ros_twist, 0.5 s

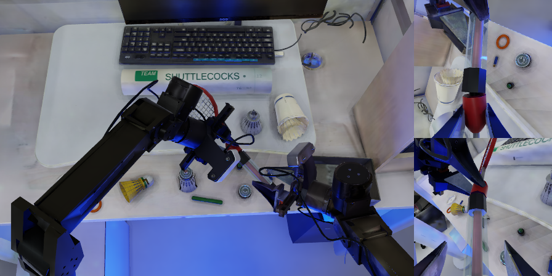R 274 -126 159, 50 80 -32, 64 -59 -48, 61. L 344 -59 171, 0 -72 -69, -47 61 -64, 24. Camera 14 5 909, 43 -2 -90, -5 -100 -1

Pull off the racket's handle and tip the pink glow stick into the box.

right_twist: {linear: {x: -0.001, y: 0.001, z: -0.003}, angular: {x: 0.00, y: 0.00, z: 0.00}}
right_gripper: {position: 0.060}
left_twist: {linear: {x: 0.000, y: 0.000, z: 0.000}, angular: {x: 0.00, y: 0.00, z: 0.00}}
left_gripper: {position: 0.000}
